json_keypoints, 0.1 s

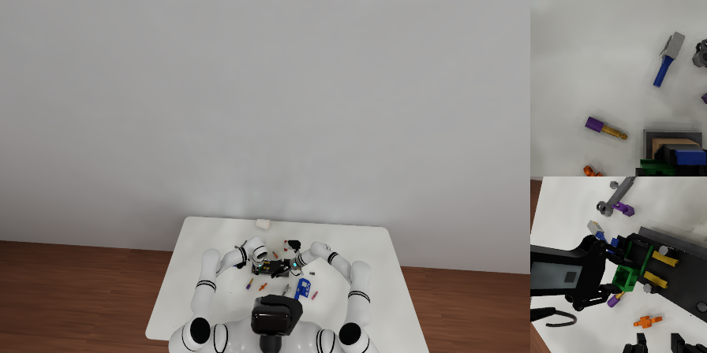R 309 -18 109, -17 62 -77, 30 -71 -64, 30. L 347 81 87, -1 -3 -100, 100 -6 -1, 35. Camera -51 22 1338, 66 3 -75, 4 -100 0
{"right": {"points": [329.3, -92.7, 201.1, 301.2, -0.7, 125.1, 316.3, -36.0, 93.2]}, "left": {"points": [347.8, 84.5, 206.9, 374.4, 79.2, 86.7, 319.1, 82.4, 87.1]}}

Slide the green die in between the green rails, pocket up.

{"right": {"points": [329.2, -92.8, 201.1, 301.0, -0.7, 125.2, 316.2, -36.2, 93.1]}, "left": {"points": [349.2, 84.5, 206.9, 358.2, 79.9, 86.9, 338.3, 81.1, 87.0]}}
